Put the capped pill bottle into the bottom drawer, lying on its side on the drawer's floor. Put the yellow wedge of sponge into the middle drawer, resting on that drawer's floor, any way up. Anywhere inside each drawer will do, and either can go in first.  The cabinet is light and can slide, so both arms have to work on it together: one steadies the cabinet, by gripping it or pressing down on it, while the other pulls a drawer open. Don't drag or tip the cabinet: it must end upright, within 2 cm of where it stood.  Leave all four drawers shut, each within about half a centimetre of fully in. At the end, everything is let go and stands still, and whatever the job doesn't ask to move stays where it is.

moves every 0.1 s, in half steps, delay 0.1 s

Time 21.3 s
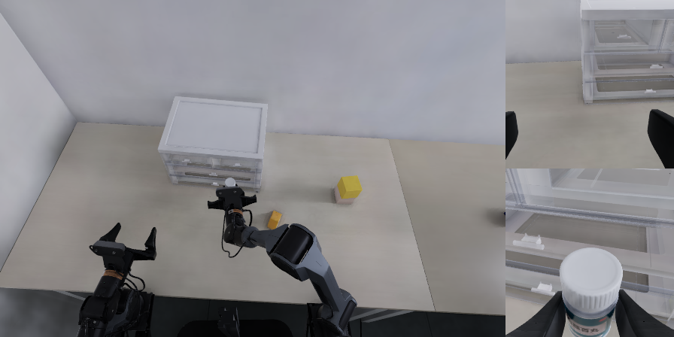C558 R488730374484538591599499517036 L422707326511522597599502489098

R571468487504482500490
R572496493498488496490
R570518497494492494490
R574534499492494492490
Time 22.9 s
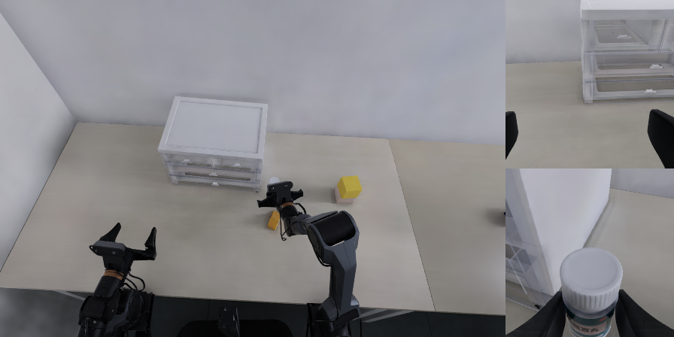C558 R528740382478547585596497526036 L422707326511522597599502489098

R529496557506504506490
R518508541506502504490
R511520528
R507524520
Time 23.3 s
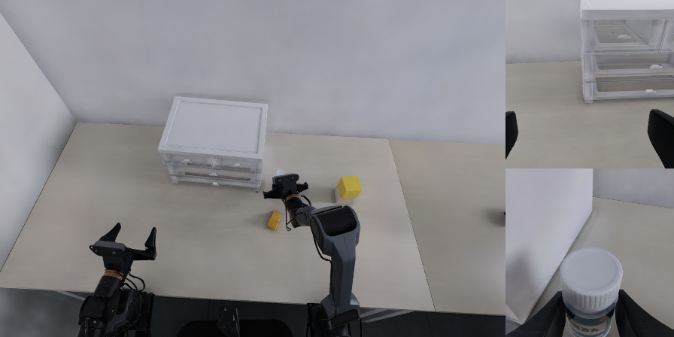C558 R532742389479545587597499524036 L422707326511522597599502489098

R505516518
R503510518506502502490
R503506518506502504490
R503508518506502504490
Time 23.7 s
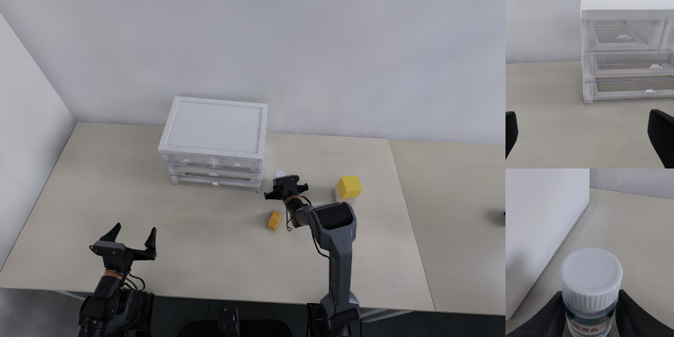C558 R533746391479546586597499525036 L422707326511522597599502489098

R505508518506502502490
R503504516506500502490
R501500512506500502490
R500498510
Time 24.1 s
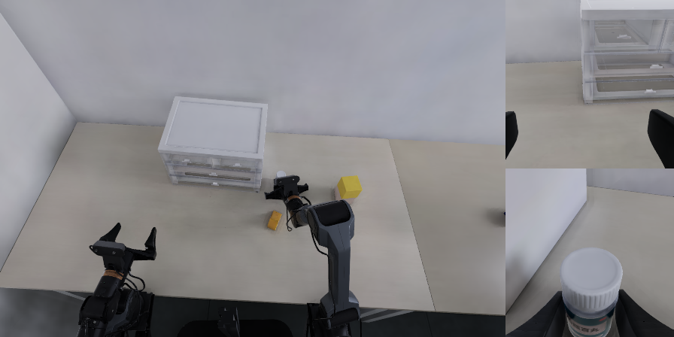C558 R534748392478545587597500524036 L422707326511522597599502489098

R500496508
R500496508
R500498508
R500498506
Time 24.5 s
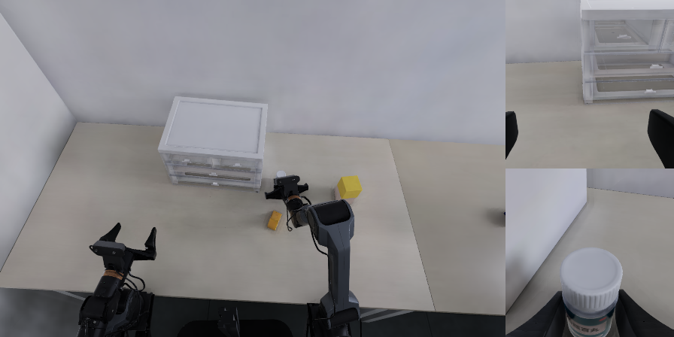C558 R534748392478544587597500524036 L422707326511522597599502489098

R500496504
R500498504
hold
hold
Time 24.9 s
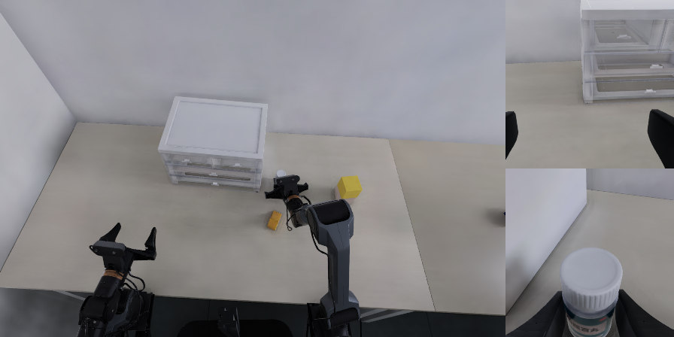C558 R534748393478543588597500524036 L422707326511522597599502489098

hold
hold
R500498500500500500521 L500500500500500500460
R500500500500500500521 L500500500500500500460
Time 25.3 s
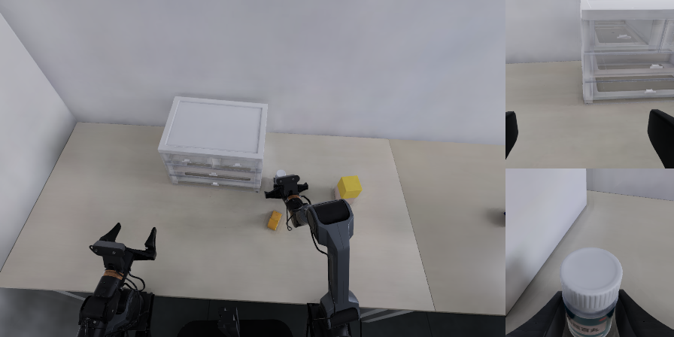C558 R534748393478543588597500524040 L422707326511522597599502489091

R500500500500500500513 L500500500500500500468
L500500500500500500487
hold
hold
